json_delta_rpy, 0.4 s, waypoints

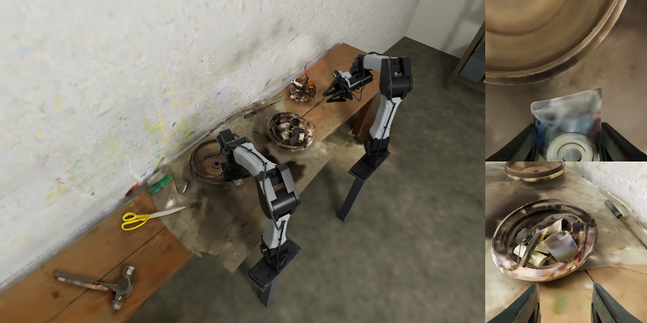R 290 -346 159, 44 80 -41, 88 -48 0, 37. L 305 200 95, 16 -12 -98, -52 -85 2, 45. Camera -227 701 1182, 42 -42 -80, -71 -70 0

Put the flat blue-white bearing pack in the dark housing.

{"right": {"position": {"x": -0.2, "y": 0.2, "z": 0.2}, "rotation": {"roll": 0.0, "pitch": 0.1, "yaw": 0.0}, "grip": 0.37}, "left": {"position": {"x": 27.6, "y": -158.4, "z": 15.9}, "rotation": {"roll": -2.8, "pitch": -5.6, "yaw": -4.0}, "grip": 0.41}}
